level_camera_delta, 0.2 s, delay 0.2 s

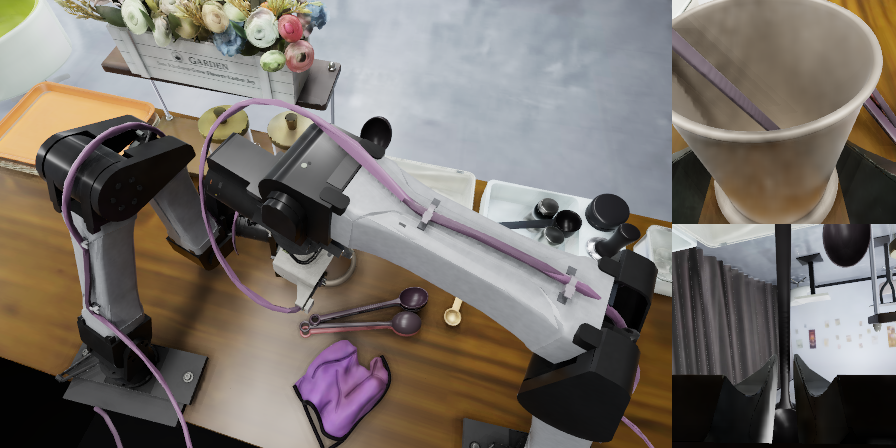R 32 430 332, 26 73 63, -88 -9 47, 11. L -17 642 339, 97 6 -22, -22 1 -98, 84. Camera 694, 0 85 52, 100 0 0

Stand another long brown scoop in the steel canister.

R451512503517484480489 L499502499497500502482
